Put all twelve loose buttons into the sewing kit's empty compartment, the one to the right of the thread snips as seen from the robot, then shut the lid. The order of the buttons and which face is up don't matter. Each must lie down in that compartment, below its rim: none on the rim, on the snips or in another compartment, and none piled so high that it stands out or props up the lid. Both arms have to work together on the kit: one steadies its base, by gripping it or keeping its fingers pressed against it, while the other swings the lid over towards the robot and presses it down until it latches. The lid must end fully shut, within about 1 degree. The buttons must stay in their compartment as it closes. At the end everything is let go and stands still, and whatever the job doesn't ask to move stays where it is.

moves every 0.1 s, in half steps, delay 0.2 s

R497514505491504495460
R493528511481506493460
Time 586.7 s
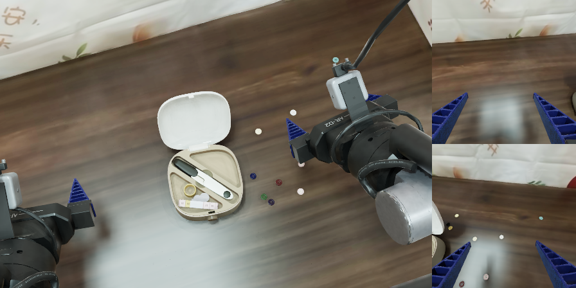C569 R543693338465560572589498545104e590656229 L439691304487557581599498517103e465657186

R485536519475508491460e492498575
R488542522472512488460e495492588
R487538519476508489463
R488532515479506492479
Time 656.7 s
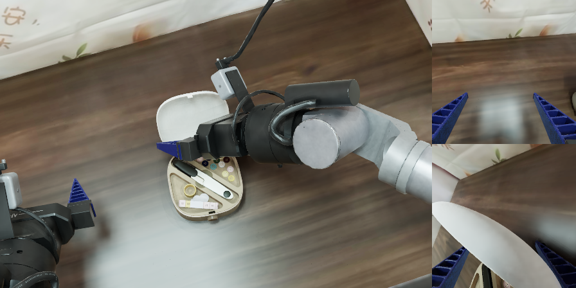C569 R487709330421555526560562551102e589640276 L439691304487557581599498517103e465657186

R511504497
R518504494
R522506494
R530506489
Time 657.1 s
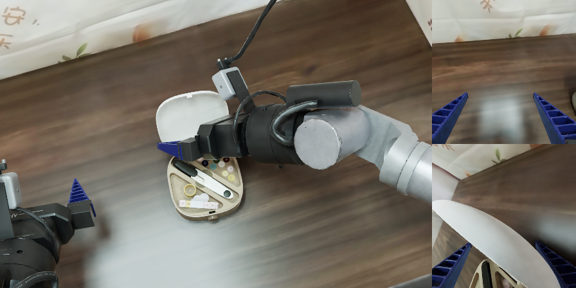C569 R488709330421555526560562551102e590640275 L439691304487557581599498517103e465657186

R537506487
R541506486
R545506485
R541506486
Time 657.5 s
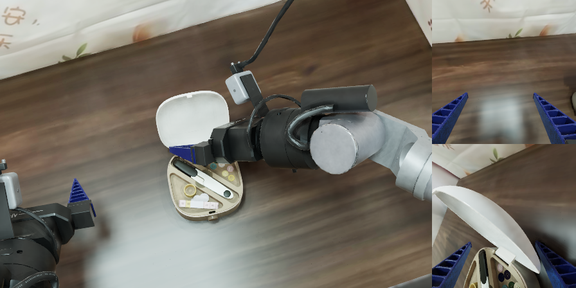C569 R493709328421555526560562551102e595640273 L439691304487557581599498517103e465657186

R535506487
R521498491
R509490496
R525486490
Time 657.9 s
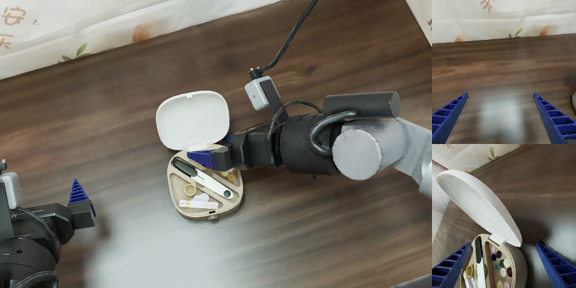C569 R500709326421555527560562550102e602639271 L439691304487557581599498517103e465657186

R546486481
R557490480
R553488481
R532492490500502500460
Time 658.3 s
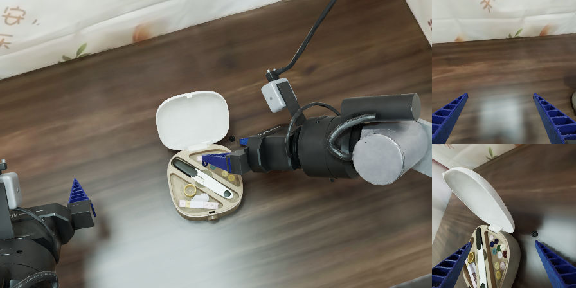C569 R507707324421556526561562550102e608637269 L439691304487557581599498517103e465657186

R509498496500502500460
R498498499500500500460
R501500498500500500460
R500500500500500500464
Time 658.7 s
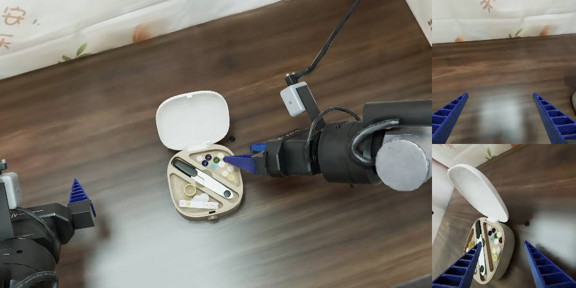C569 R512705322421556527561562550063e613635267 L439691304487557581599498517103e465657186

R502500501500500500481
R502500501500500500494
hold
hold
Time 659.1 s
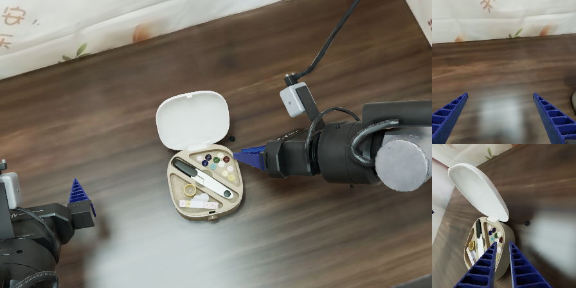C569 R512705322421556527561562550022e613635267 L439691304487557581599498517103e465657186

hold
R504498509510490492500
R506498518519480484500
R504498524522476481500
R503502521521476483500
R503504519521474483500e485496519
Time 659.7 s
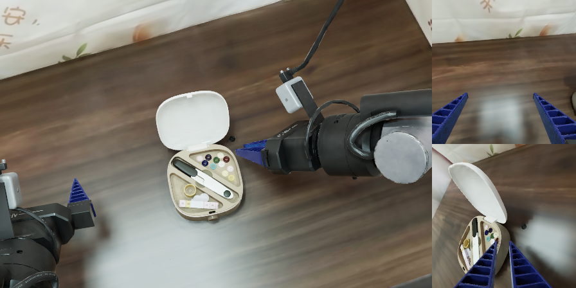C569 R513705324423559524560553560021e613634269 L439691304487557581599498517103e465657186

R504508518521474483500
R497508518521476485500
R498512514519476482500
R495516509519474484500
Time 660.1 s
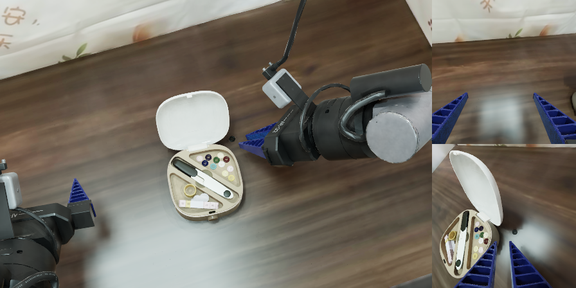C569 R514707328427565520552534578021e609632274 L439691304487557581599498517103e465657186

R494518509521472485500
R492518506516476486500
R492514506514480487500
R495512505513482491500
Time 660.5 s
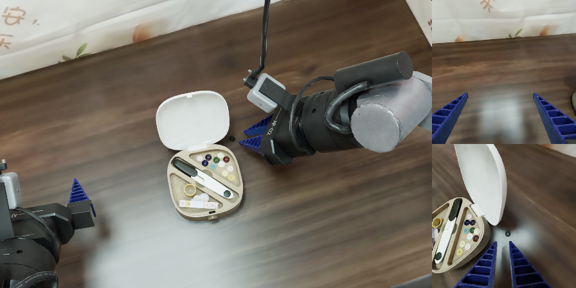C569 R514710330432571517539516591021e605631278 L439691304487557581599498517103e465657186

R495512503510482492500
R495512503509484490500
R493510502511484490500
R494510500508486494500
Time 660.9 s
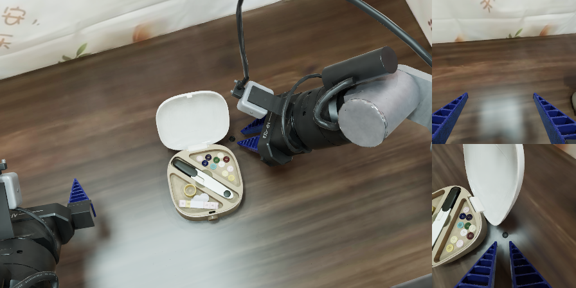C569 R513713331435575514527505596021e601631280 L439691304487557581599498517103e465657186

R498506501503494497500
hold
hold
hold
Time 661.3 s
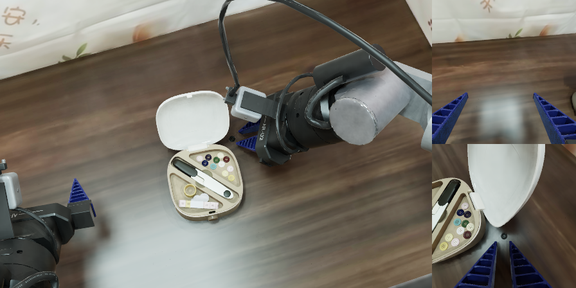C569 R513715332437577513521500598021e599631281 L439691304487557581599498517103e465657186

hold
R491510502
R482520506
R489516503
R497510503
R501506502500500500485
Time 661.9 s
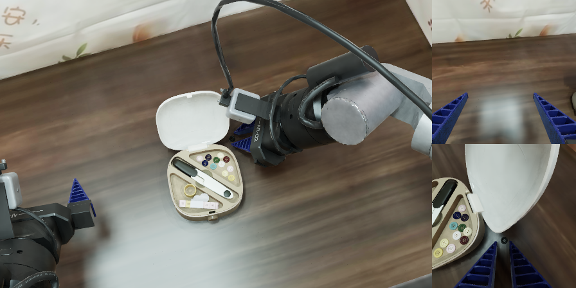C569 R511717332437577513520500598021e596632282 L439691304487557581599498517103e465657186

R500504500500500500485
R502502501500500500494
hold
R506476493501510498500
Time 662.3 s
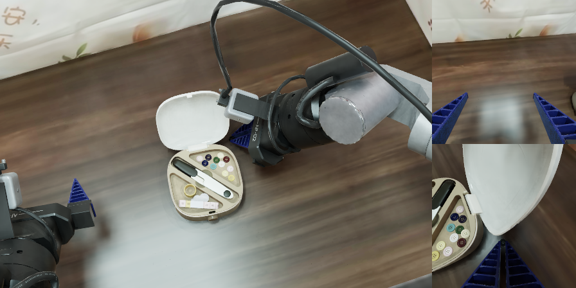C569 R510718332437576513520500598010e596632282 L439691304487557581599498517103e465657186

R510450486499518498500
R498460483500506500500
R495488488
hold
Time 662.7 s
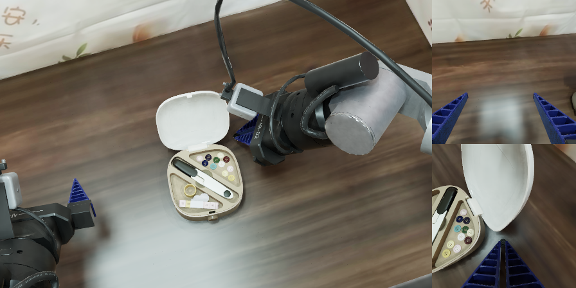C569 R512712331439577517528500596010e600629282 L439691304487557581599498517103e465657186

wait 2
R502488494500506500500
R501476490501512498500
R495470486501512498500 Le467494491
R493468486500512500500 Le458492489
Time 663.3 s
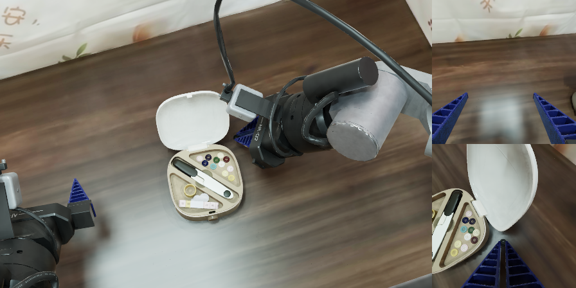C569 R512710330440578519531500595010e602629281 L439691304487557581599498517103e465657186

R485472469498520499500
R475476454499528498500
R462490442499526498500 Le463490492
R463502445498524499500 Le455488490
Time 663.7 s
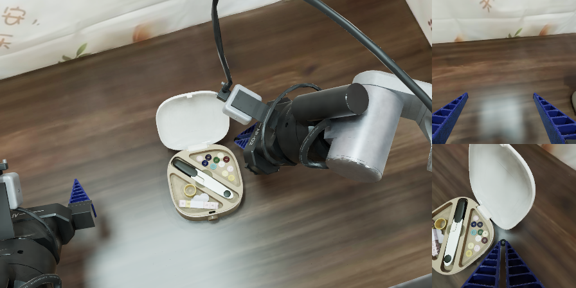C569 R511705326446580528545500589010e604630279 L439691304487557581599498516103e461656184

R474508458498518499500 L524506494
R483510471498512499500 L549510486496500499500
R491506487498506499512 L565514480494502498500
R495504495498500499512 L567514481494502498500e500496484
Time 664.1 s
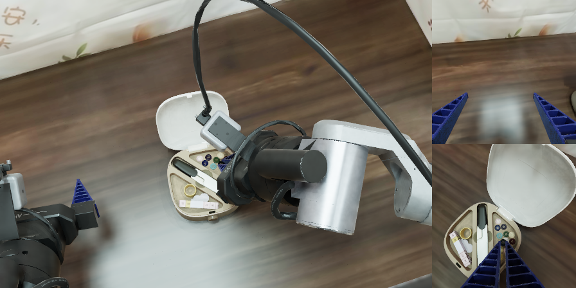C569 R505705316452580535559500581010e599638274 L441691304487557581599499517103e459656183

R498500501500500500508 L568518479494500498500e492494483
R497484512 L570516477494502500500
R497468520498500499500 L575518477494502498500
R497458528 L572518478495502497500e505498489
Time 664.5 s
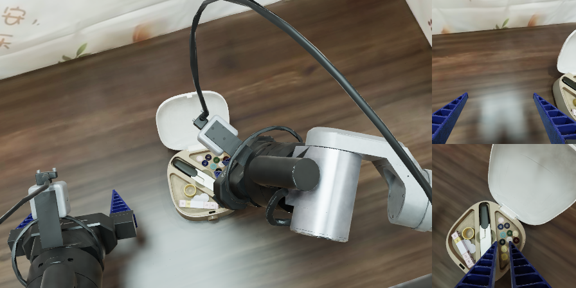C569 R505706315453581535560500580020e597639274 L455694300487560579599500516103e464656181

R495448536499500498479 L570520477495500497500e494498492
R495442540497502495479 L568518479496502501500
R495434550501502496492 L572520478494502498500
R496460532 L544518483e483500502
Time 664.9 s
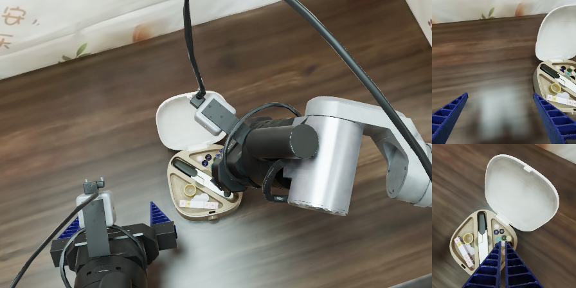C569 R504698320455583533561501580004e596635279 L469697297488563577599501515103e468656180

R495462534498500499500e483486516 L543518485497500497500e473500507
R495454540495500497500 L554520483496500501500
R489438555499504498500 L572524480494500498500
R491462535 L544520483e483502510
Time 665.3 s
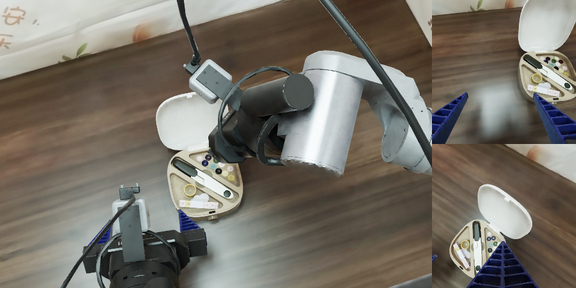C569 R504689327457585532561501580000e592630284 L479699294488565575599501515103e470656181

R488478538499500498500 L543526487494498498500e474504520
R484484545 L550528493
R482480551499500498500 L558528493496500499500
R486486536 L540526490e489504524
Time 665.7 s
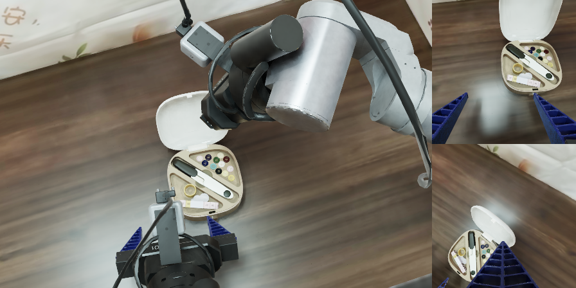C569 R502682336459586531561500579000e586625289 L490703293487568572599501516103e473657184

R486498527499500498500 L528524497496496499500e475506533
R486510521 L518524503498496499500
R487512517 L514520504500494500500
R492510514498500499500 L510520501e476502529
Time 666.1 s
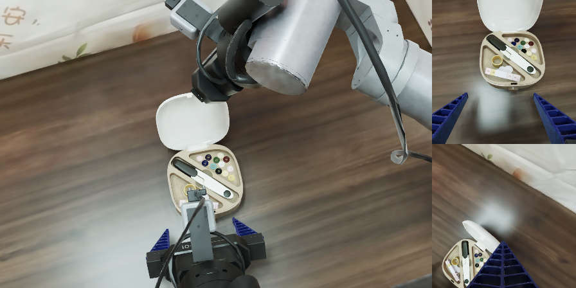C569 R500681343461587530561500579000e580622292 L499707293487571570598501517103e475658190

R491506510 L509518498498496499500e462504533
R491506510500498500500 L502516499
R492506508 L502514499
R494506509499500498500 L502516499501496498500e470500525
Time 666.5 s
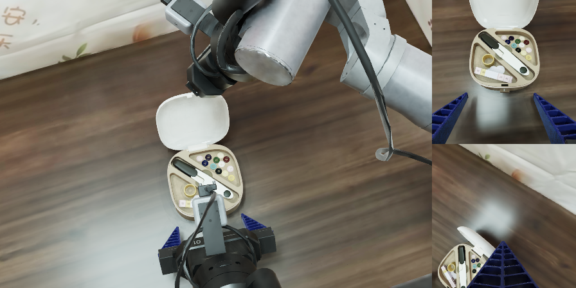C569 R498683346462588529561500579000e577621292 L502709295486572568598501520103e474658196

R492504508 L502514499e465500532
R492502506 L494512498
R495500503 L491512494
L490510491e482500506
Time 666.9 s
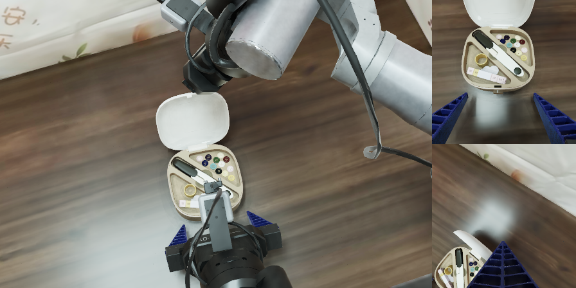C569 R497684348463588529561500579000e574620292 L504711296486572568598499521103e472658200

R496498499 L490508491e482500506
L489508493
L493506496
L497504497
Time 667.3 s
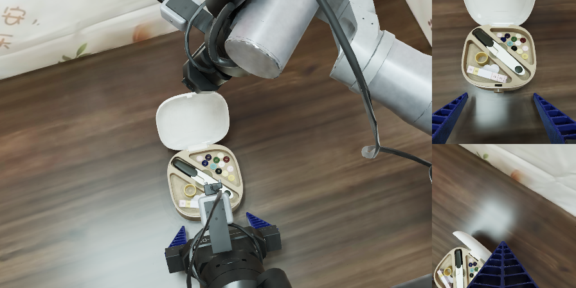C569 R497685348463588529561500579000e573620292 L504711296486572568598500521103e470658201

L496502499
hold
hold
hold
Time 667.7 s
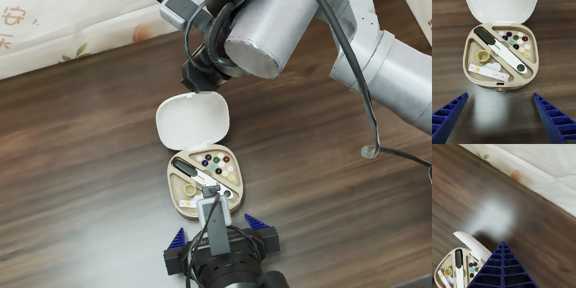C569 R497684348463588529561500580000e573620292 L503712295485572568598500521103e470658201

hold
R500508500 L499500510
R501514498 L497500518
R504514499 L498498516
R504516499 L499498510e478494536
R504516501 L500500508e470492542
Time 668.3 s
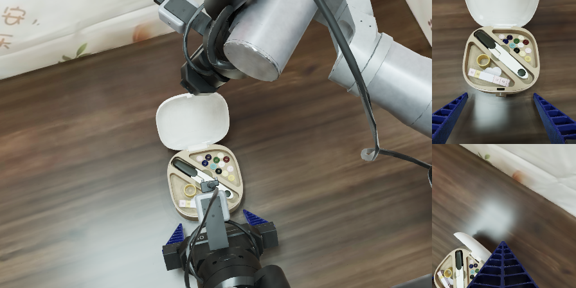C569 R496686348462588528560500580000e573621292 L502712297485572568598500522103e469658203

R504518499 L495498511
R504512499 L498500506
R502514499 L498500506
R504516501 L497500510e485492531
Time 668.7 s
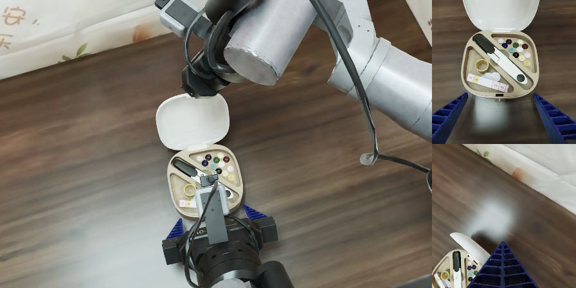C569 R496688348462588528560500580000e573622292 L502712299485572568598500521103e465657209

R504514499 L497500510e480490534
R504506499 L496498507499500504494
L499500504499500502494
R504504501
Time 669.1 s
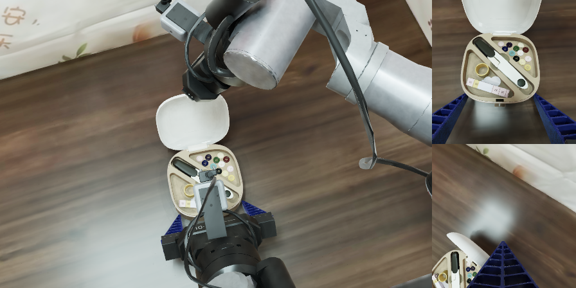C569 R496690347462588528560500580000e573622291 L502712300485572568598500522102e463656212

R504504501 Le493496511
R504502501 Le493496511
hold
hold
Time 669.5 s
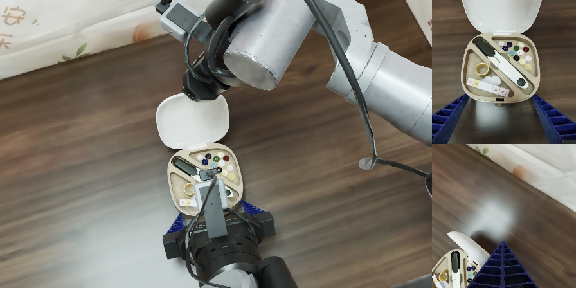C569 R497690347462588528560500580000e573623291 L502712301485572568598500522100e462656214

hold
R506494487500498500500
R511488474499496502500
R513478458500490508500
R513474445501486513500 Le489492520
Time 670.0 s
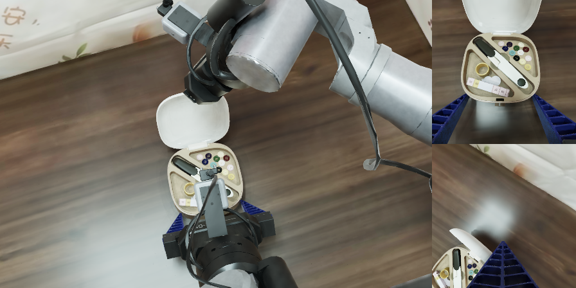C569 R498689346462588528560500580000e576623291 L502712301485572568598500522100e462655214

R514480440500484516500 L499500502e486492523
R513484435497484518500
R516494434497482518500
R514500433497480518500
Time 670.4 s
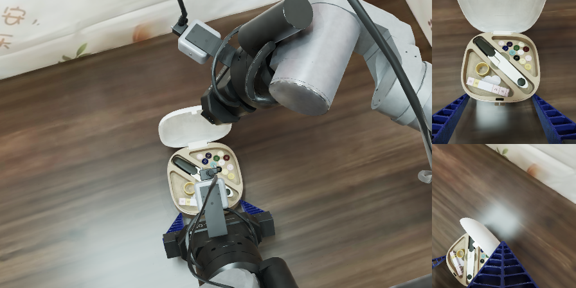C569 R501685335451584524551506586000e589626288 L502712301485572568598500522099e461655216

R516514434493480519500
R515520438491480518500 L499500502e486490523
R517530443489480518500 Le485488525
R516534446489480518500e527524460
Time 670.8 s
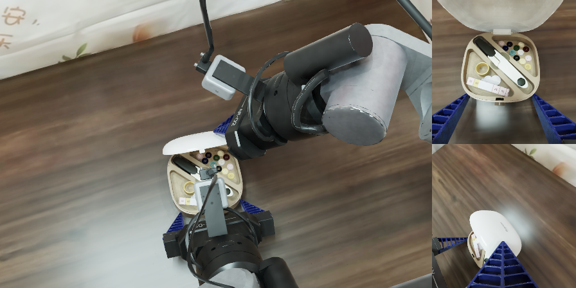C569 R503686321437577512536515592000e601630281 L502712301485572568598500522098e460654217

R518542457488482515500e513526466
R511538466486484515500
R509528482489490510500
R507526488493494504500 L500502500e489490520
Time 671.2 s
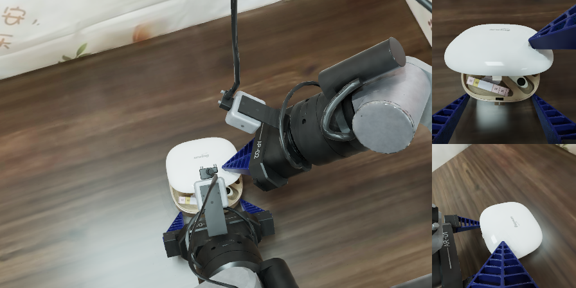C569 R506693310427569495518526595000e606634274 L502712301485572568598500522098e459653219

R504524486495494505500 L499502502e489490520
R504522486495494505500
R505516491
R505516491
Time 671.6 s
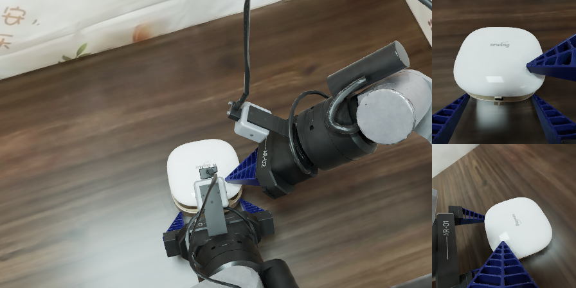C569 R507698307424564488511531594000e605636272 L502712302485572568598500522098e458652221

R505518491
R505520489
R506516491 Le491490516
R506514493 Le491490518
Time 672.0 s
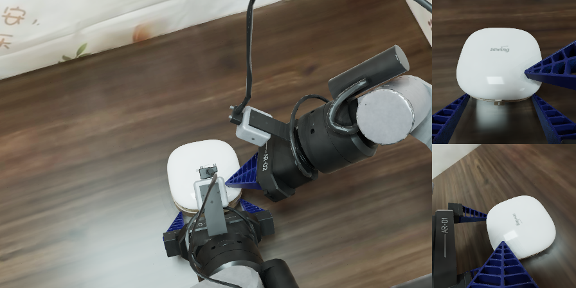C569 R507700306424564487510532594000e605637272 L502712302485572568598500522098e457652222

R503516495 L499498502
R503516495
R505516495 L499500502
R505512497
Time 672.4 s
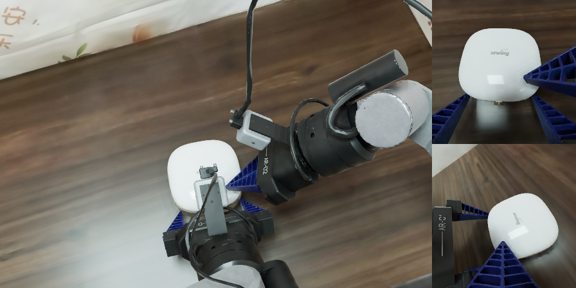C569 R507702305424564486510532594000e604638271 L502712302485572568598500522098e457651224

R503508497
R502504499
R502504499
R502504499
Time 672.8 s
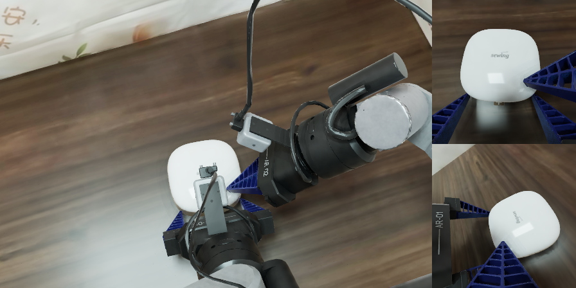C569 R508703305424564486510532594000e604638271 L502712302485572568598500522098e456651224

R502504499
R501504498
R501504498
R502504499
R502504499
R501504498
R501504498
R502504499
R504494499 L498500499500500500505
R506484500 L498500499500500500505
R512472501 L503498490
R513462506 L507498481
R517458507 L509486467
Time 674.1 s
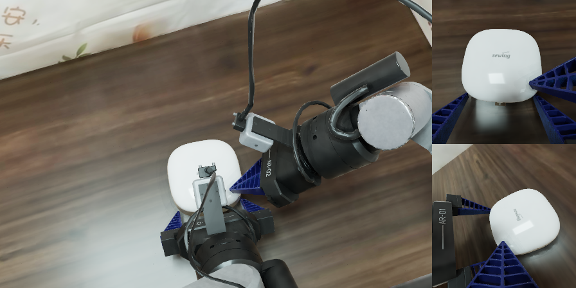C569 R509702305425565486511533594000e606637271 L502712302484572568598500522102e456651224

R521456506 L509474457
R521460506 L510464470
R519466507 L507462481e492496506
R507480504 L502476492
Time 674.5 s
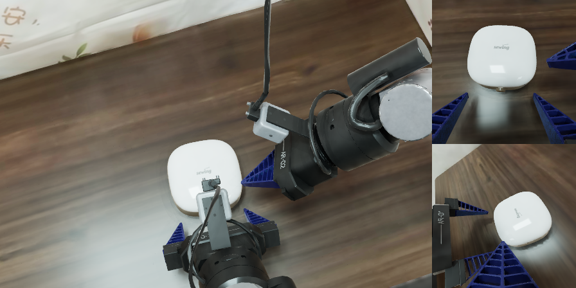C569 R514695305425565486511533594000e610634271 L503708296484572568598501522102e456652222

R499490502 L502492499
R498494499
R498494501
R498494501
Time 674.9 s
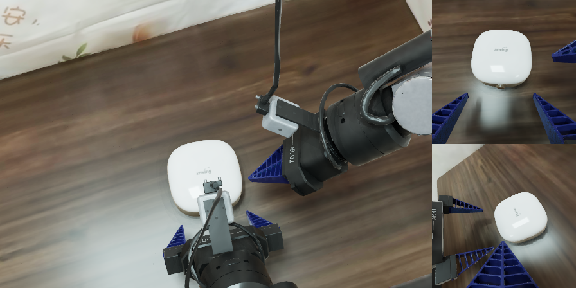C569 R516692306425565486511532594000e612632271 L503704294485572568598500522102e455651223

R496492501
R498494501
R498496501
hold
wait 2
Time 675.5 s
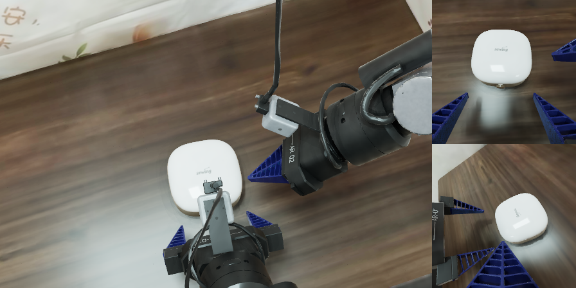C569 R515691306425564486511533594000e612632271 L503704294485572568598500522102e455651223

hold
hold
hold
hold
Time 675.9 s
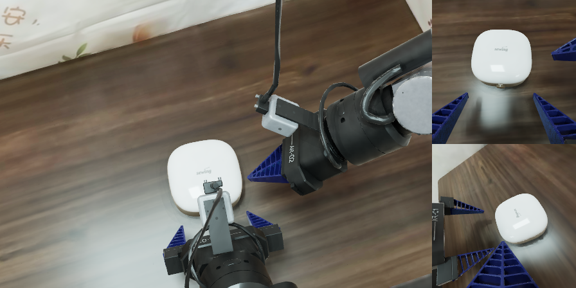C569 R515691306425564486510532594000e612632271 L503704294485572568598500522102e455651223

hold
hold
hold
hold
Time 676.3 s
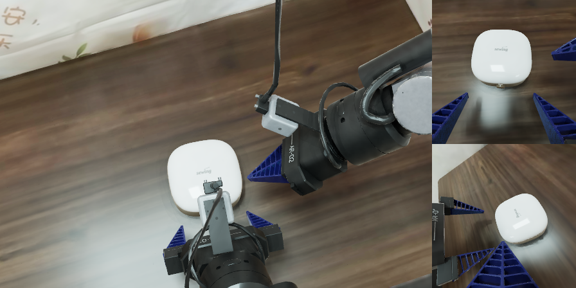C569 R515691306425564486510532594000e612632271 L503704294485572568598500522102e455651223

hold
hold
hold
hold
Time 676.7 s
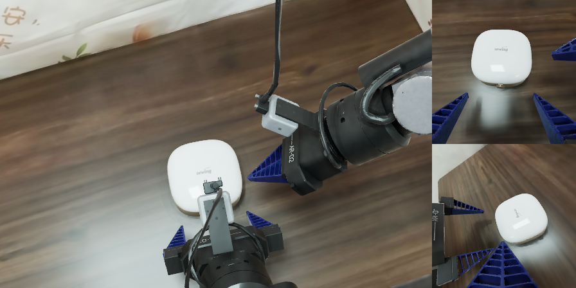C569 R515691306425564486510532594000e612632271 L503704294485572568598500522102e455651223

done
